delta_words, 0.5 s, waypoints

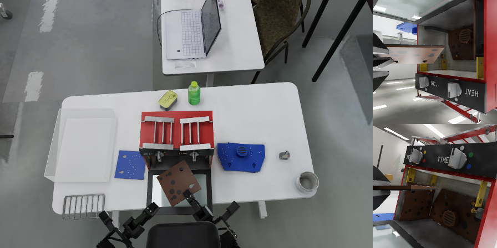R -19 1148 279, -58 4 81, 22 97 11, 6. L -145 1137 227, 70 0 71, 0 -100 0, 23. Camera 1329, -2 89 45, 100 2 0

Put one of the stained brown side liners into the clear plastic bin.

R right 1 up 9 near 15 tipnear 6 ccw 8 tipleft 11 close 6 L right 0 tipaway 0 open 1
